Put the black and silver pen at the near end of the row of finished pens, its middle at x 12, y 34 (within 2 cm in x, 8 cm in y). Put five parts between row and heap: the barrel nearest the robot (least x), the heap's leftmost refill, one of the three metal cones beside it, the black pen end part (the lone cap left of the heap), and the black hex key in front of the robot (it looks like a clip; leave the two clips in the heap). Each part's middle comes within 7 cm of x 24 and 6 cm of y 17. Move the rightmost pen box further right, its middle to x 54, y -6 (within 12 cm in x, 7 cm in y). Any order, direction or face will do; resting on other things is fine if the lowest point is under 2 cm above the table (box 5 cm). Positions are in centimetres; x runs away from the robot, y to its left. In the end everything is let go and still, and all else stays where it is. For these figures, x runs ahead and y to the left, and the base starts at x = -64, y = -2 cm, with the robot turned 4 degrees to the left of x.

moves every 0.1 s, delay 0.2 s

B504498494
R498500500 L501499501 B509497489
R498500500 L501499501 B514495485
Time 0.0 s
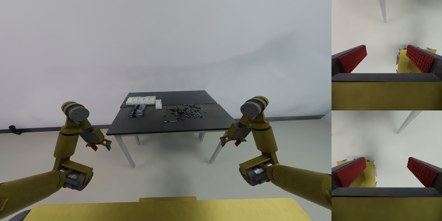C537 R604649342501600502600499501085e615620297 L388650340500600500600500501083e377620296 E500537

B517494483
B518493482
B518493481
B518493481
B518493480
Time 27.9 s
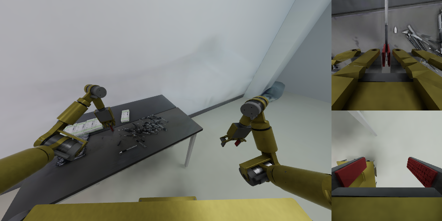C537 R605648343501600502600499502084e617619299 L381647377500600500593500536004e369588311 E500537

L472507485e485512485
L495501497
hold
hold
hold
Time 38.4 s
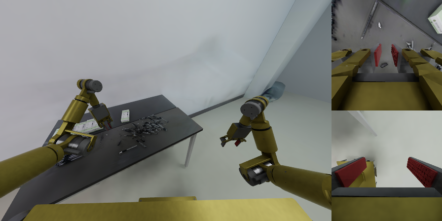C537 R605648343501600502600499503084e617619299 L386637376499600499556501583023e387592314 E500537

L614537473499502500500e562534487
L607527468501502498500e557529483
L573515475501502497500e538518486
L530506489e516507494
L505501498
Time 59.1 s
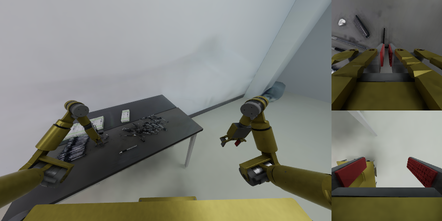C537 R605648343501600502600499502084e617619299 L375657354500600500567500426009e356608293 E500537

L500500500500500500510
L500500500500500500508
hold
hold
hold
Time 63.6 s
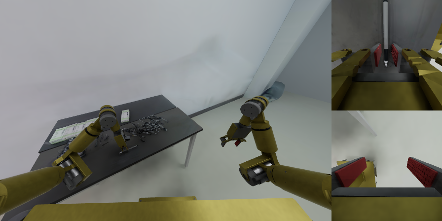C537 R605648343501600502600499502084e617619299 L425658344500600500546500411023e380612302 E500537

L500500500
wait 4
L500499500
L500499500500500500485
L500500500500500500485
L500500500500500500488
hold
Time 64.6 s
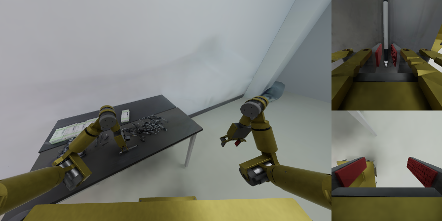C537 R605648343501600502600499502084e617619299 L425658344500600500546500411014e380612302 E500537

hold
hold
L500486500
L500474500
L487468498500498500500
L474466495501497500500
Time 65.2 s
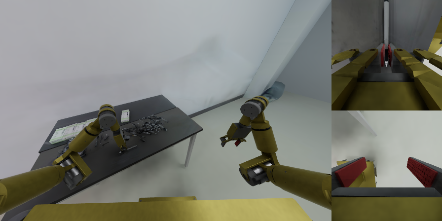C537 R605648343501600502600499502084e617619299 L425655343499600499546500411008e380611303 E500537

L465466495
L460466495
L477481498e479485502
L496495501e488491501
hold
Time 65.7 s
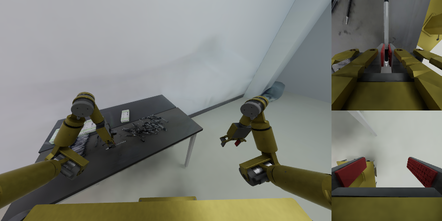C537 R605648343501600502600499503084e617619299 L409637341500600500549500413008e374605305 E500537

hold
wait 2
L495503499499500499500e496502497
L483509498498500498500e488508490
L467516496497499497500e478514480
L452521492497498496500e469518471
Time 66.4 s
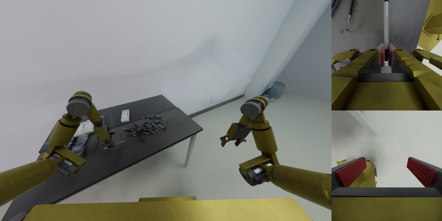C537 R605648343501600502600499502084e617619299 L406638340501600499548499412008e368605302 E500537

L439524488498498496500e464519462
L429524483499498497500e462517457
L423520479500498500500e462513454
L422514476501498502500e465507455
L426508475502499504500e469502458
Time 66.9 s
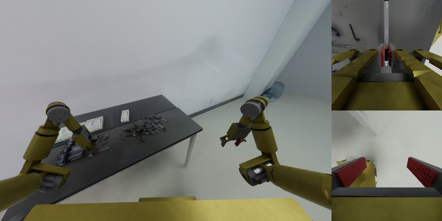C537 R605648343501600502600499502084e617619299 L373650332507600496548493413008e352612284 E500537

L436502478502500505500e474498464
L451499482501500504500e481496473
L471499488e490497484
L490500495e497500494
hold
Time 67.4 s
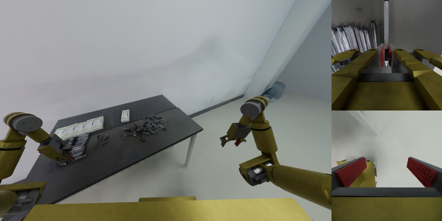C537 R605648343501600502600499502084e617619299 L345652322501600499548499412008e340613268 E500537

hold
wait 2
L499505500501501501500
L498510500
L499512499
L500513499
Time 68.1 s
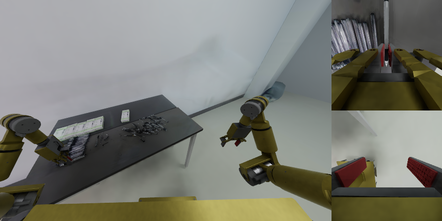C537 R605648343501600502600499502084e617619299 L343654322500600500548500412008e340613265 E500537

L500509499
L501505499
L500502500500500500510
L500500500500500500510
L500500500500500500508e504502503
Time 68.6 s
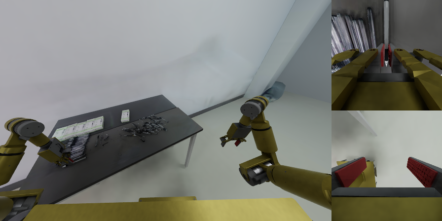C537 R605648343501600502600499502084e617619299 L343657322500600500548500412009e340615263 E500537

hold
hold
hold
hold
L500487500
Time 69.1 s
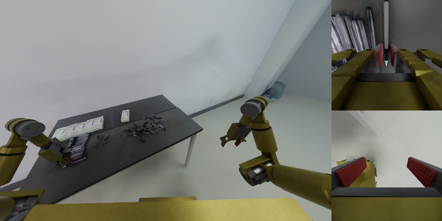C537 R605648343501600502600499502084e617619299 L343658322500600500548500412015e340615263 E500537

L500474500
L488468495500500500540
L475466489500500500540
L467465485501500500540
L462465482501500500538
L461466480500499500527e474469484
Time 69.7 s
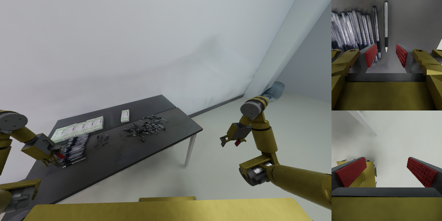C537 R605648343501600502600499502084e617619299 L334641317500600500547500412055e335607265 E500537

L462466480500499501516e473465480
L477480488500500501506
L494495497
hold
hold
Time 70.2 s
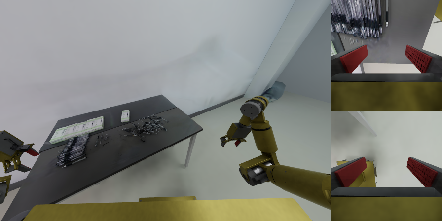C537 R605648343501600502600499503084e617619299 L320628309499600500548501412080e327596260 E500537

hold
hold
hold
hold
hold
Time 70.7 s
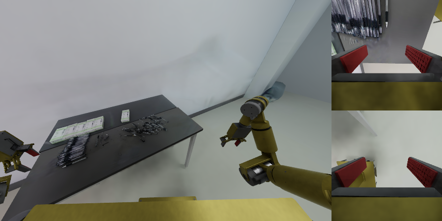C537 R605648343501600502600499502084e617619299 L320628309499600500548500412080e327596260 E500537

hold
hold
hold
hold
hold
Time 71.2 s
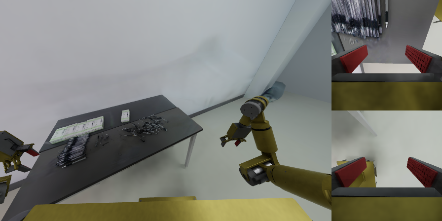C537 R605648343501600502600499502084e617619299 L320628309499600500548500412080e327596260 E500537

hold
hold
hold
hold
hold
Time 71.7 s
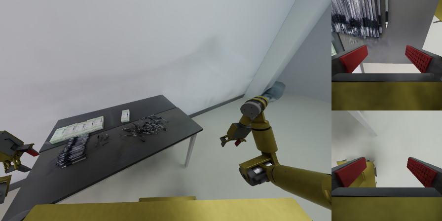C537 R605648343501600502600499502084e617619299 L320628309499600500548500412080e327596260 E500537

done
